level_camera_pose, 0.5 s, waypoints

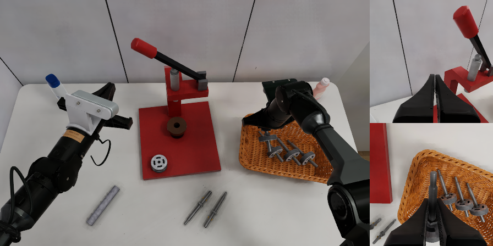R 237 762 396, -2 98 17, 99 -1 14, 10. L -165 550 378, 31 12 94, 95 0 -32, 0. Camera 927, 0 88 47, 100 0 0
R559690349498598517599499514010 L459638345531512594595500468000

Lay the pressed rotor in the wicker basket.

R559708349498599517599499515000
